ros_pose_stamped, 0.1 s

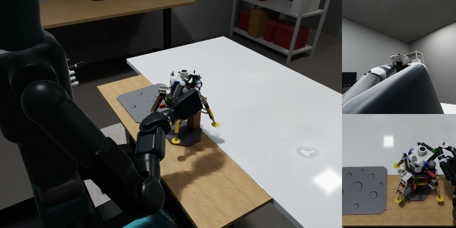R 470 -112 301, 62 51 60, 68 -73 -8, 9, tips -31 67 212, -23 95 205, -28 67 143, -46 80 131, -69 90 130. L 183 286 260, 67 -36 65, 73 47 -49, 68, tips 2 46 219, -3 132 213, 16 74 153, 34 84 140, 58 94 142. Camera -34 -789 747, 42 69 -58, 85 -52 -1
right_pose: {position: {x: 0.4699, y: -0.1124, z: 0.3006}, orientation: {x: -0.430, y: -0.128, z: -0.825, w: 0.342}}
right_gripper: {position: 0.0094}
right_thumb: {thumb_x: -0.0314, thumb_y: 0.0667, thumb_z: 0.2122}
right_index: {index_x: -0.0228, index_y: 0.0947, index_z: 0.2054}
right_middle: {middle_x: -0.0280, middle_y: 0.0668, middle_z: 0.1433}
right_ring: {ring_x: -0.0458, ring_y: 0.0799, ring_z: 0.1308}
right_little: {little_x: -0.0692, little_y: 0.0896, little_z: 0.1300}
left_pose: {position: {x: 0.1834, y: 0.2855, z: 0.2600}, orientation: {x: -0.043, y: 0.417, z: -0.513, w: 0.749}}
left_gripper: {position: 0.0683}
left_thumb: {thumb_x: 0.0020, thumb_y: 0.0461, thumb_z: 0.2186}
left_index: {index_x: -0.0027, index_y: 0.1323, index_z: 0.2133}
left_middle: {middle_x: 0.0157, middle_y: 0.0735, middle_z: 0.1529}
left_ring: {ring_x: 0.0342, ring_y: 0.0842, ring_z: 0.1405}
left_little: {little_x: 0.0582, little_y: 0.0942, little_z: 0.1422}

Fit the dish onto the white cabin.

right_pose: {position: {x: 0.4691, y: -0.1123, z: 0.2997}, orientation: {x: -0.427, y: -0.125, z: -0.828, w: 0.342}}
right_gripper: {position: 0.0000}
right_thumb: {thumb_x: -0.0314, thumb_y: 0.0665, thumb_z: 0.2123}
right_middle: {middle_x: -0.0279, middle_y: 0.0668, middle_z: 0.1431}
left_pose: {position: {x: 0.1834, y: 0.2857, z: 0.2602}, orientation: {x: -0.044, y: 0.416, z: -0.513, w: 0.750}}
left_gripper: {position: 0.0727}
left_thumb: {thumb_x: 0.0021, thumb_y: 0.0467, thumb_z: 0.2186}
left_index: {index_x: -0.0025, index_y: 0.1317, index_z: 0.2134}
